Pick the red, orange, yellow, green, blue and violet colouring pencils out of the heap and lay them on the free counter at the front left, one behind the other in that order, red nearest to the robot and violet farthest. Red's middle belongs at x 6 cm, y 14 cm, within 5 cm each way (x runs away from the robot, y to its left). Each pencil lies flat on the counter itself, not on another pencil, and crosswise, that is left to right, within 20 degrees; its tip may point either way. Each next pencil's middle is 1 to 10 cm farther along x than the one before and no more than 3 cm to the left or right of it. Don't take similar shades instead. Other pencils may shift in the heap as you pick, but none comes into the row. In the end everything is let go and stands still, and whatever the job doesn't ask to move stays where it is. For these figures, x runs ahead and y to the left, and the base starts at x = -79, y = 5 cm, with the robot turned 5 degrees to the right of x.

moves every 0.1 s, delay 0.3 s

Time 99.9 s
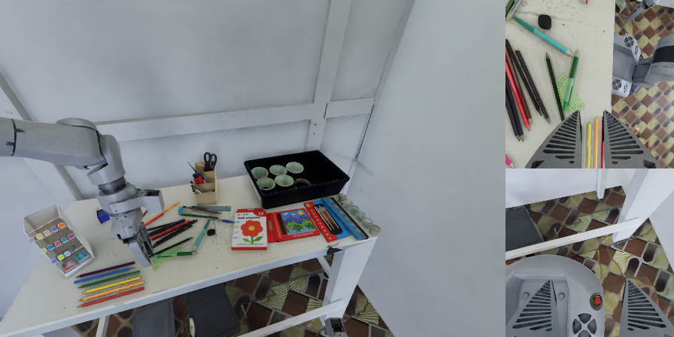C537 R557735296497596526600502503119e551603209 L431640326513597478530475408039e392504287 E500536

L506490480497502503500e504493501
L500497497
hold
hold
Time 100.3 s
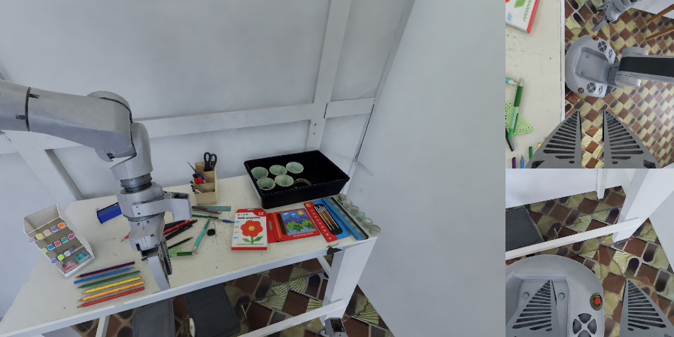C537 R557735296497596526600502503119e551603209 L445629308509594467527465410039e396497288 E500536

hold
hold
hold
hold
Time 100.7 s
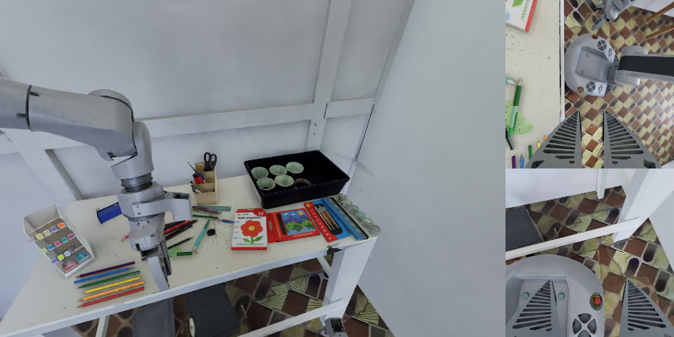C537 R557735296497596526600502503119e551603209 L445629308509594467527466410039e396497288 E500536

hold
hold
hold
hold
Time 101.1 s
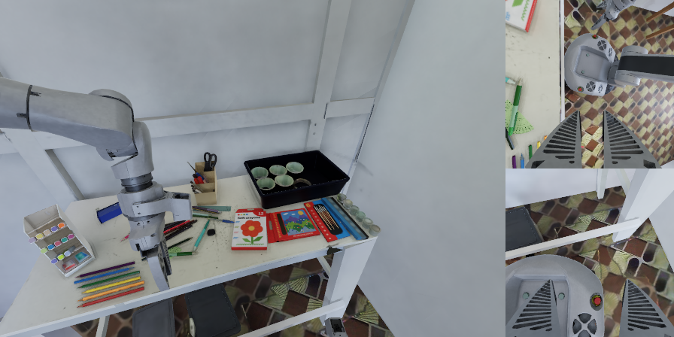C537 R557735296497596526600502503119e551603209 L445629308509594467527466410039e396497288 E500536

hold
hold
hold
hold
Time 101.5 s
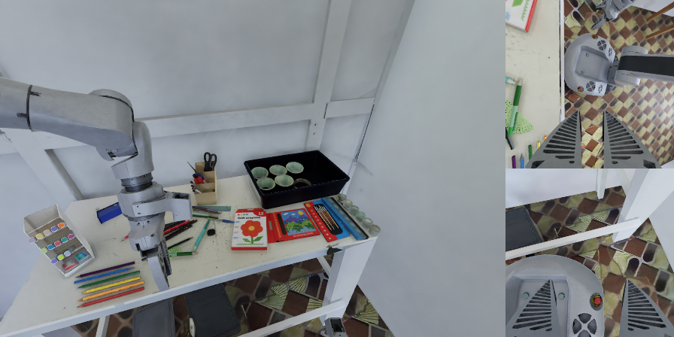C537 R557735296497596526600502503119e551603209 L445629308509594467527466410039e396497288 E500536

done
